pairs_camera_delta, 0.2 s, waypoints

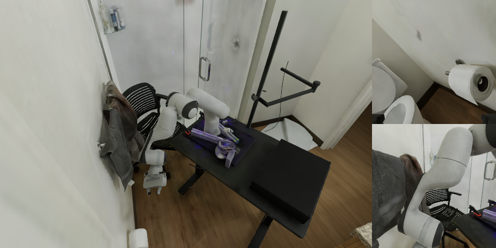R -211 449 1192, -2 88 -48, -75 30 59, 78. Camera 1148, 0 -74 -67

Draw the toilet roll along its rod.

position x=-1 y=+30 z=+22 rotation rx=+0.2 ry=+0.3 rz=+4.8
